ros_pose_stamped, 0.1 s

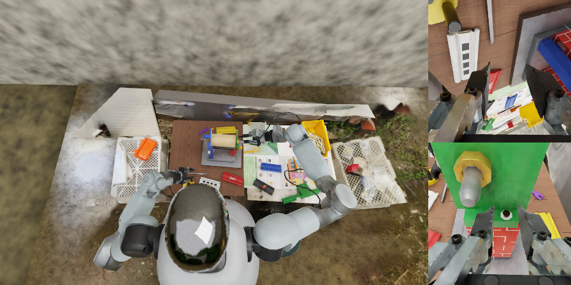R 477 -161 209, 7 86 -50, 100 -7 1, 23. L 299 93 112, 29 -55 -78, 92 -6 39, 34. Camera 63 -34 1337, 33 1 -94, 3 -100 0
right_pose: {position: {x: 0.4770, y: -0.1606, z: 0.2086}, orientation: {x: -0.632, y: -0.592, z: -0.370, w: 0.337}}
right_gripper: {position: 0.0229}
left_pose: {position: {x: 0.2992, y: 0.0925, z: 0.1121}, orientation: {x: 0.724, y: 0.606, z: -0.067, w: 0.323}}
left_gripper: {position: 0.0343}

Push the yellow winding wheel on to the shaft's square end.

right_pose: {position: {x: 0.4771, y: -0.1756, z: 0.2193}, orientation: {x: -0.631, y: -0.592, z: -0.373, w: 0.336}}
right_gripper: {position: 0.0236}
left_pose: {position: {x: 0.2992, y: 0.0925, z: 0.1122}, orientation: {x: 0.724, y: 0.606, z: -0.067, w: 0.323}}
left_gripper: {position: 0.0354}
